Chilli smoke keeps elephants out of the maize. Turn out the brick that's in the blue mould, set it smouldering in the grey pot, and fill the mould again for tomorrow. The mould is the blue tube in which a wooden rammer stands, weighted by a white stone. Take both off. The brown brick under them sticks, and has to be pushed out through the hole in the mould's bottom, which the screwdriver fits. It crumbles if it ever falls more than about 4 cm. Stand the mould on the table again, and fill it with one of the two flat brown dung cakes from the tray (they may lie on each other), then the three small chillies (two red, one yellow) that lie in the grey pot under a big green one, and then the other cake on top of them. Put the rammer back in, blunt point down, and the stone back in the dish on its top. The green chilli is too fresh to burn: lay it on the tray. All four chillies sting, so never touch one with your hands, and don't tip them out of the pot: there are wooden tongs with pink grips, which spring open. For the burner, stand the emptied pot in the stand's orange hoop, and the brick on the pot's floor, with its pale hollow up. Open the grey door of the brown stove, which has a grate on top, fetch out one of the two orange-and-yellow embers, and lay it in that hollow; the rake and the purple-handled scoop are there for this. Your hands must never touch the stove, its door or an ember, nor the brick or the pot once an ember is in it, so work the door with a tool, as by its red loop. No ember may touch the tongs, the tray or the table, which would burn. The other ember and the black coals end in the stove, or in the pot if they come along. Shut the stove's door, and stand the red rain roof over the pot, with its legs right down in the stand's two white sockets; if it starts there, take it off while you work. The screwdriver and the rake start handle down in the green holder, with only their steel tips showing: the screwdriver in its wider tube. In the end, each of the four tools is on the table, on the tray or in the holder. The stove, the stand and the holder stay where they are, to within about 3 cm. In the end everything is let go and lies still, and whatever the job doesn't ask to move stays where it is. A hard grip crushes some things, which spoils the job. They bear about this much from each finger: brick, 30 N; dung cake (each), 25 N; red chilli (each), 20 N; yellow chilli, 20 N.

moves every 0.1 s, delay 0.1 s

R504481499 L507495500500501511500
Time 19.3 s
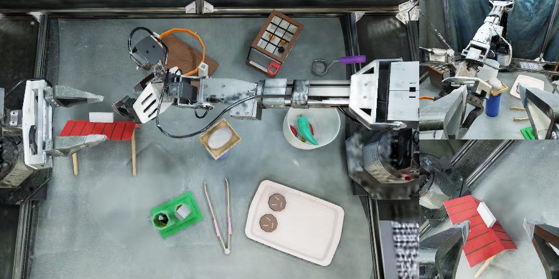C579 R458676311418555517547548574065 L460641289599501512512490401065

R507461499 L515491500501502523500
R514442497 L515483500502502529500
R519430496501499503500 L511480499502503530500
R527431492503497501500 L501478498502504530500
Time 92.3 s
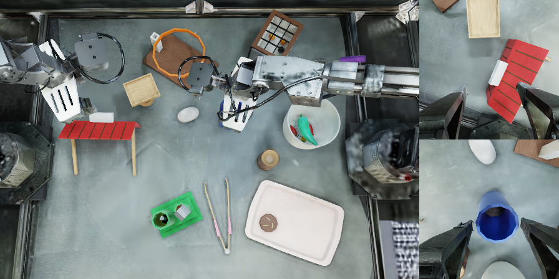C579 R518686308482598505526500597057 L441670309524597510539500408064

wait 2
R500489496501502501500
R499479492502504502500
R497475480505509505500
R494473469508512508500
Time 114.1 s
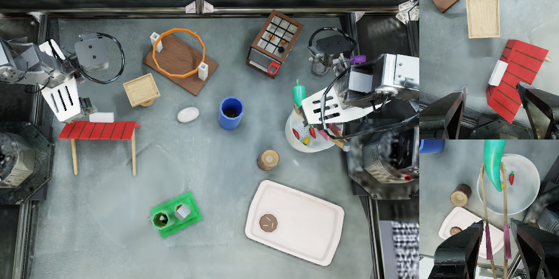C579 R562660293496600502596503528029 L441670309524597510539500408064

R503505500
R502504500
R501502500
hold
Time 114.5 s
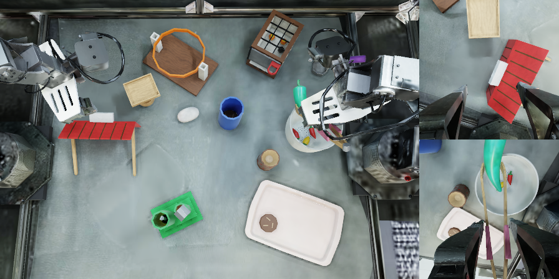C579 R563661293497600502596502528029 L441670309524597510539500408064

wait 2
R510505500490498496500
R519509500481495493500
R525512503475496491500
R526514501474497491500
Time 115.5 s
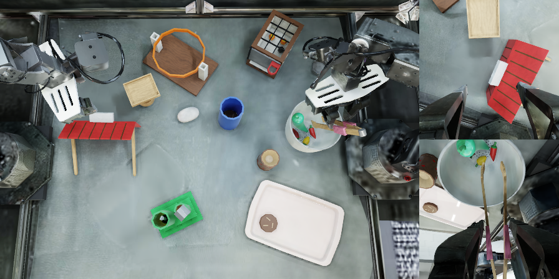C579 R574671294514592464593499536029 L441670309524597510539500408064

R503531498496499500500
R501530499
R499526499
R500522499
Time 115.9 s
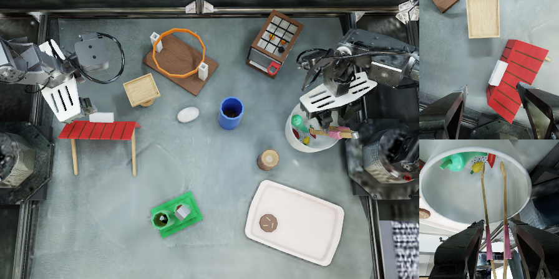C579 R576683294517590460593499537029 L441670309524597510539500408064

R500517499
R500514499
R499508500
R499504500
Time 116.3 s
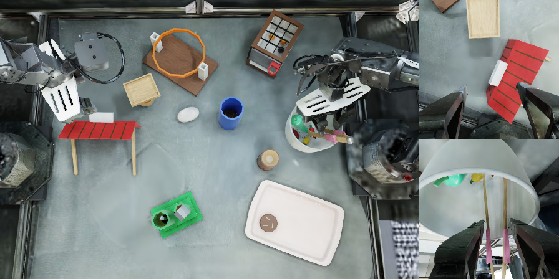C579 R575688294517590460593499537028 L441670309524597510539500408064

hold
hold
R500500499499500500490
hold
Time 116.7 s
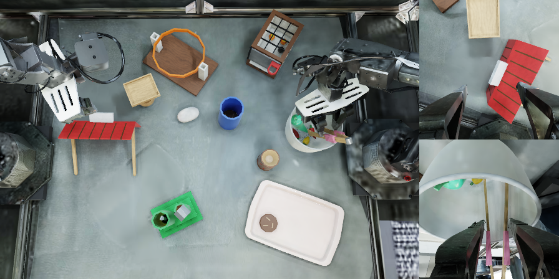C579 R575688294516590460593499537026 L441670309524597510539500408064

R500500499499500500476
R500500499499500500479
R500500500499500500480
R500500499500500500480
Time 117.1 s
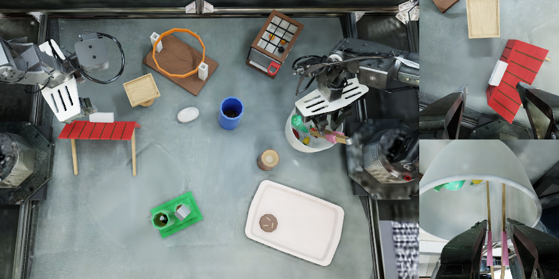C579 R575689294516590460593500537021 L441670309524597510539500408064

R500500499
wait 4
R500487500
R499475500
R497461501
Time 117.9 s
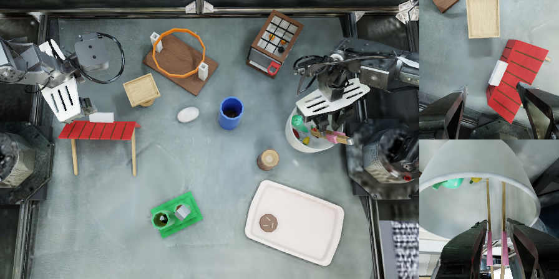C579 R576686293517590459593499536021 L441670309524597510539500408064

R494453502
R493447503501500502490
R492444503501501501490
R484447504500506502490
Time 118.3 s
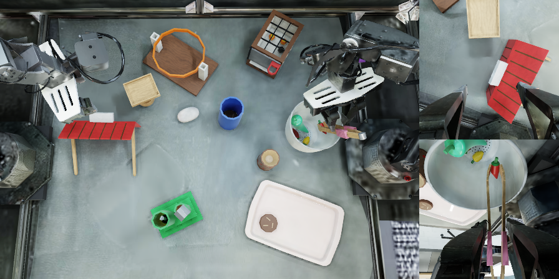C579 R575672293517589459593499536021 L441670309524597510539500408064

R476451505500511502490
R466460508499518502490
R459469511498523502490
R453479513498527502490
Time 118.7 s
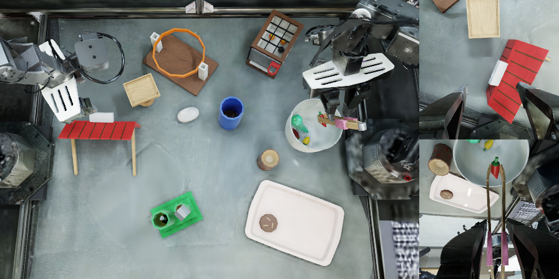C579 R566656294508589455599499516021 L441670309524597510539500408064

R450485515498529502490
R448492516498530503490
R447495516498530503490
R447502516498530503490
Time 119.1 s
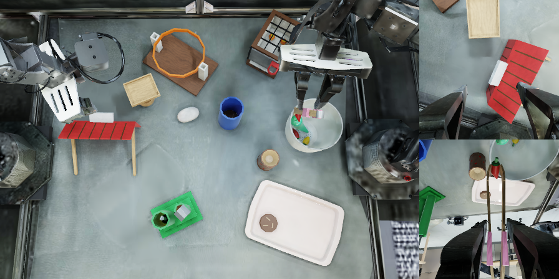C579 R549653298491587452598499479021 L441670309524597510539500408064

R448506516498530503490
R448512515498530503490
R447515514498529503490
R464509508499518503490
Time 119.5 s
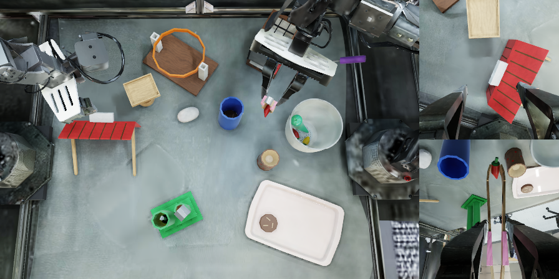C579 R533658303474586455585498447021 L441670309524597510539500408064

R482501504500507503490
R493497501
R497496501
R497496501
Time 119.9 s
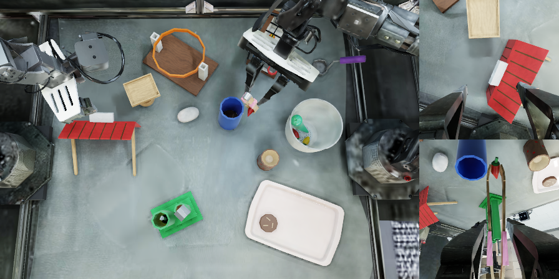C579 R527660304468585458579499438021 L441670309524597510539500408064

R497497501
R498497501
R498497501
R498497501
R498497500
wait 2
